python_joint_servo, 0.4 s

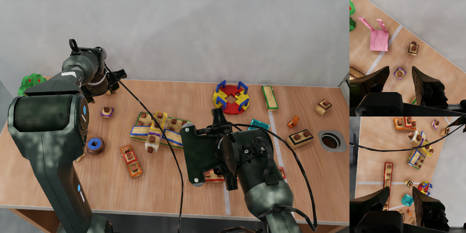R joints 11 51 -36 -2 51 -92, 206 -109 146, 46 9 -88, 85 23 47, 52. L joints 5 106 -72 7 41 -33, 414 221 72, 33 13 -94, 56 -83 8, 54. Camera -112 -31 712, 58 3 -81, 6 -100 0
right.servo_j([0.194, 0.896, -0.623, -0.027, 0.884, -1.600])
right.gripper.move(0.052)
left.servo_j([0.088, 1.856, -1.254, 0.127, 0.719, -0.581])
left.gripper.move(0.054)

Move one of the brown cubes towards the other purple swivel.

right.servo_j([0.184, 0.893, -0.612, -0.001, 0.880, -1.597])
right.gripper.move(0.053)
left.servo_j([0.038, 1.912, -1.301, 0.267, 0.606, -0.564])
left.gripper.move(0.053)
